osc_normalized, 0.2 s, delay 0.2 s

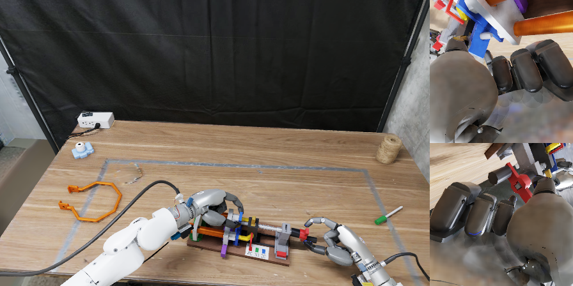R 397 -207 92, 30 83 -46, -94 20 -26, 40, tips -75 -138 231, -72 -187 231, -31 -138 134, -12 -143 127, 7 -146 125. L 433 -11 107, -12 -69 -71, 98 -18 0, 28, tips -52 153 219, -53 192 221, -18 147 127, 0 152 117, 17 159 112. Camera -65 50 836, 75 2 -66, 4 -100 1

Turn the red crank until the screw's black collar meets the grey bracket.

[0.005, -0.053, -0.021, -0.168, 0.126, -0.006, 0.11, 0.000, 0.000, 0.000, 0.000, 0.000, 0.000, 0.000, 0.000, 0.000, 0.000, 0.000, 0.000, 0.000, 0.000, 0.000, 0.000, 0.000, 0.000, 0.000, 0.000, 0.000, 0.68, 0.000, 0.000, 0.000, 0.000, 0.000, 0.000, 0.000, 0.000, 0.000, 0.000, 0.000, 0.000, 0.000, 0.000, 0.000]
